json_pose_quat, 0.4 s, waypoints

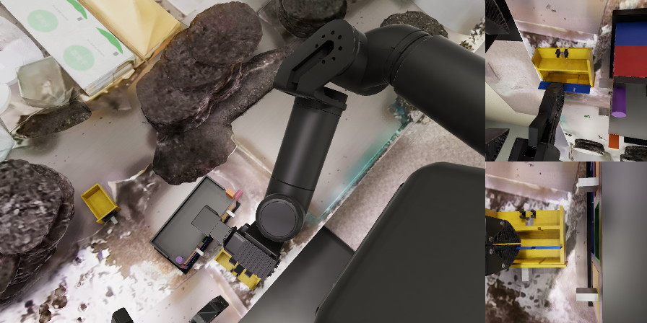R 204 17 69, 1 0 -100, 12 -99 0, 3. L 169 136 131, -8 -83 -55, 13 -55 82, 108. Camera 178 68 946, 22 -23 -95, -72 -69 0
{"right": {"position": [0.204, 0.017, 0.069], "rotation": [0.001, -0.998, -0.061, -0.006], "gripper": 0.003}, "left": {"position": [0.169, 0.136, 0.131], "rotation": [0.471, 0.879, 0.037, -0.066], "gripper": 0.108}}

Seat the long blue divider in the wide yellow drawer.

{"right": {"position": [0.201, 0.017, 0.060], "rotation": [-0.002, -0.998, -0.060, -0.001], "gripper": 0.000}, "left": {"position": [0.168, 0.137, 0.130], "rotation": [0.470, 0.879, 0.038, -0.067]}}
